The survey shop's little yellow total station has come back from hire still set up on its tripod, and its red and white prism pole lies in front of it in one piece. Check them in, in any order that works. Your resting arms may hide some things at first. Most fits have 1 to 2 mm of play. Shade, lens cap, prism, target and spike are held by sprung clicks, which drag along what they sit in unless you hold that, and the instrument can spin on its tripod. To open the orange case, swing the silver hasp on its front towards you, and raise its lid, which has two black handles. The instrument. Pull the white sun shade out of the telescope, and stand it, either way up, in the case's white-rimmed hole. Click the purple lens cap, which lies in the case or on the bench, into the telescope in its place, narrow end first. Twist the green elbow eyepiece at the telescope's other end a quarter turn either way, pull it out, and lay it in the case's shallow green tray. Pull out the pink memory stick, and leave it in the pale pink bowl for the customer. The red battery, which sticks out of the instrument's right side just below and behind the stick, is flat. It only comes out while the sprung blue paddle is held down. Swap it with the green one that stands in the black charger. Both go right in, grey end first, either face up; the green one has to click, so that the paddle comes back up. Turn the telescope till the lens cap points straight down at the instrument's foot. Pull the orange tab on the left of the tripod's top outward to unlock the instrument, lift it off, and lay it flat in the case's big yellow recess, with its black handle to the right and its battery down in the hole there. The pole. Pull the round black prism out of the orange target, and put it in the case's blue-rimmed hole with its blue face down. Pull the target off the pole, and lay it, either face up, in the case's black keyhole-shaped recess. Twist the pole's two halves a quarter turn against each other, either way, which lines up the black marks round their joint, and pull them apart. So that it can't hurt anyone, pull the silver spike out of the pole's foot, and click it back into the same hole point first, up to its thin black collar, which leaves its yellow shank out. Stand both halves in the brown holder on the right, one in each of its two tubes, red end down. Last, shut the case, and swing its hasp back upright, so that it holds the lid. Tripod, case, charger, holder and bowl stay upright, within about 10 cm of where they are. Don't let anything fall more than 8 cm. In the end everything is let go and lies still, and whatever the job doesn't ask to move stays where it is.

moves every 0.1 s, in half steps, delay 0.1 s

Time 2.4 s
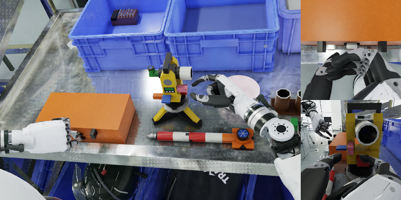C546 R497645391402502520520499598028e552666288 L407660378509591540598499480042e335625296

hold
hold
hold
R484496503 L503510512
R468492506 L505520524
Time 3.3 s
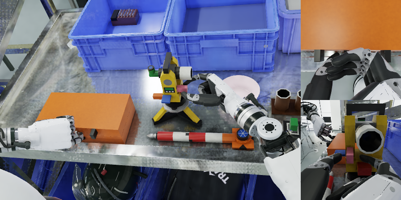C546 R491645392402502521521499598028e550666290 L408664382509591540598499480042e337627300

R500500500500500502476 L500496502500502500462
R500500500500500502476 L498496502502500500462
L498500502502500500485
L498500502500500500485
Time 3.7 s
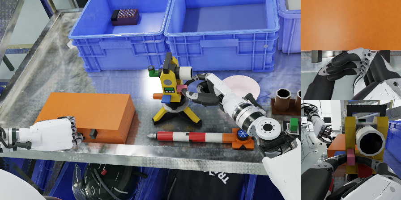C546 R491644392402501520520499598009e549667290 L408664382510591540598499479021e337626300

L498500502500500500485
R514502495 L498502498514500497490
R526502493 L498504494528500495490
R536502492 L495506488532500492490
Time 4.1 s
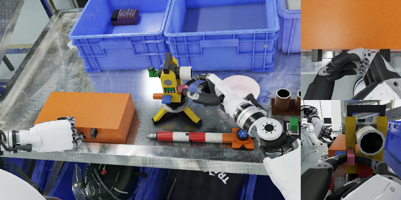C546 R491644392402501520520499598010e550667290 L408664382510589544598499479021e336626299

R538502494 L495506486530500493490
R526502497 L495506488530500493490
R512502497 L495506488530500493490
R524506509499496476496 L497508488530500493490
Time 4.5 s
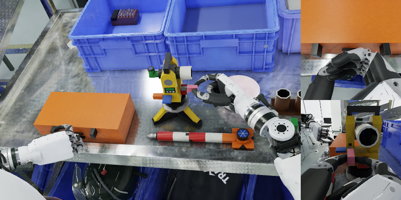C546 R498644391402501521521499598010e552666288 L408665381515576563598499479021e333628292

R547512520496494452496 L498508490532500492490
R570498533497496442496 L498508490532500492490
R570488533499494442496 L498508490530500493490
R568486533499494442496 L500506494516500495490
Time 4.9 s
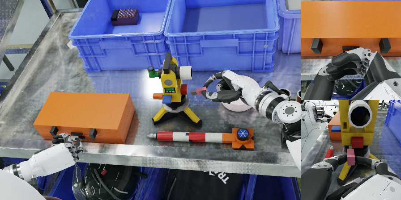C546 R505651394407533514514499599010e557654293 L407667379518556581598499479021e331631288

R568484533499494444496 L502502498
R564482533499492444496 L502500498500500500522
R560482533499492444496 L502500498500500500522
R554484533499492446496 L502500498500500500517
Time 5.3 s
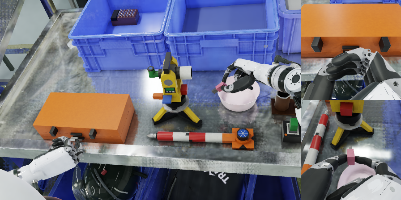C546 R518654399428569507507498600010e557638301 L407667378518552583598499479026e331632288

R550488534499492446496 L502500498500502500505
R537502528500492456496 L497498478
R523512523500494466496 L492496458
R511512512499496482496 L508494454486500503490
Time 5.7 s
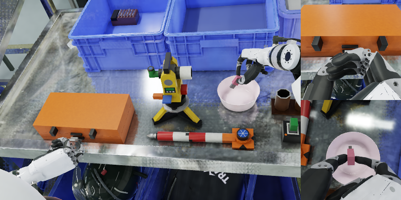C546 R529656405456590502502498600010e552627308 L407666376519552583598498478031e331631287

R498498504 L528492459474500507490
R498496500 L565484479478500505480
L592486496486500503484
L575498520494502498488
